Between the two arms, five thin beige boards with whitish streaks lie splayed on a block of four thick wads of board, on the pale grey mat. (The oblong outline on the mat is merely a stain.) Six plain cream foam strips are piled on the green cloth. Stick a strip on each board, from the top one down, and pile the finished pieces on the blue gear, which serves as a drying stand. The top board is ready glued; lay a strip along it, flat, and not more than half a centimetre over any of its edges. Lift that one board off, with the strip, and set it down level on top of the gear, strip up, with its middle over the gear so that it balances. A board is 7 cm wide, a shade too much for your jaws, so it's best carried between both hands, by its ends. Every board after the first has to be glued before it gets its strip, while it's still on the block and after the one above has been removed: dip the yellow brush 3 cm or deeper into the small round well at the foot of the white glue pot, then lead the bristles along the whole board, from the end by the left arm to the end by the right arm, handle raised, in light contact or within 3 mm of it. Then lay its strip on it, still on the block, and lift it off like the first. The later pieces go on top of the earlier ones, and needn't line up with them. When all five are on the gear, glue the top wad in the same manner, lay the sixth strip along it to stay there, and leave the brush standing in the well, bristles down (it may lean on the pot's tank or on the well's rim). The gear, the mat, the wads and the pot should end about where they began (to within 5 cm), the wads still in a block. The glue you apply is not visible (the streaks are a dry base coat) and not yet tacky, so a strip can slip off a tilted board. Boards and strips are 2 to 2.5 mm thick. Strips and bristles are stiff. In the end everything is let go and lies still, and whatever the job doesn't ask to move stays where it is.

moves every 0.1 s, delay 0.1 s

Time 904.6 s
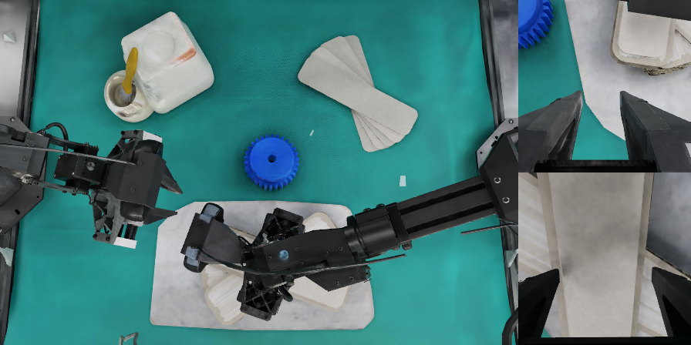C578 R504684247501600501533498594051 L465666269556582487479499402025

R538486483501500506473 L499516488503505512500
R528488489501499505493 L499509490502504508500
R528491490501499505500 L499509491502504508500
R531493489501500505500 L498511491503504509500
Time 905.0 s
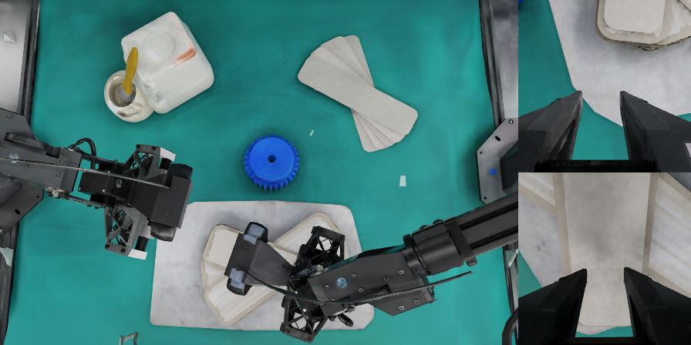C578 R515682242496600503533498594025 L464673267542590488475499403025

R537493486501500505500 L497513489504505511500
R528494488500499505500 L497508491503504508500
R528499489500499505500 L497508491502503507500
R531503489501500505500 L497510492502503508500
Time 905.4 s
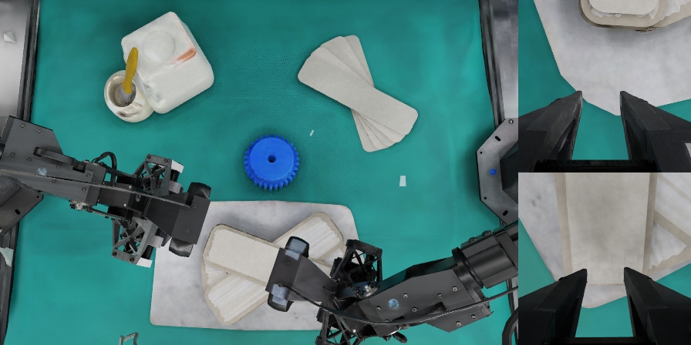C578 R527682238492600504534499594025 L463680265529595490471499404025

R535504488501500505500 L496512490503504510500
R528503489501499504500 L497508492502504507500
R521507492501499503500 L501507491502503505500
R516511495501500503500 L504507492502502504500
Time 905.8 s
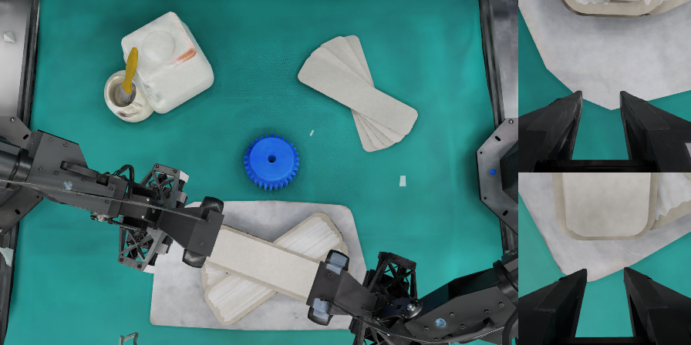C578 R537685234488599506535499594025 L461686263518598493468499405025

R514511496501500503500 L505507491502502504500
R509506496 L504502493
R501503500 L506500494
R495503503 L508499494
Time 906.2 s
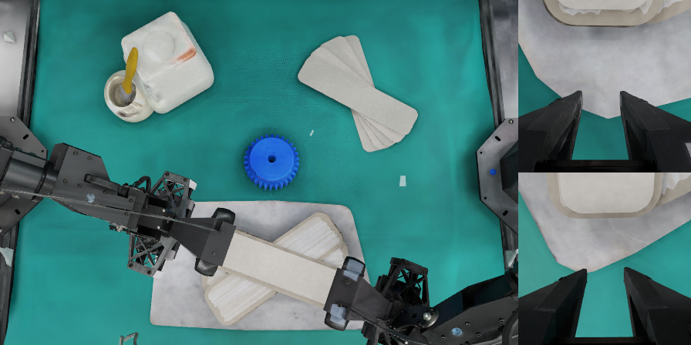C578 R540688233486599506535499594025 L462690262512599495467499406025

R493504505 L509499493
R493504505 L509498493
R493505505 L509497493
R494504504 L507495494
